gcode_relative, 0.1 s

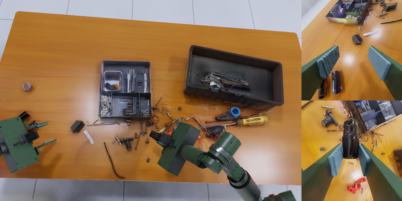R 424 -193 94, 44 27 -86, 81 -54 24, 28. L 476 207 94, 45 -58 -68, -89 -38 -26, 58. Camera 242 -58 918, 37 -12 -92, -9 -99 9

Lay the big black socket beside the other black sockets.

T1 G91 G1 X3.8 Y25.7 Z5.3 A-1.8 B-3.7 C4.4 S0.0
T2 G91 G1 X-6.1 Y-26.9 Z6.6 A1.4 B-3.7 C-4.4 S57.7
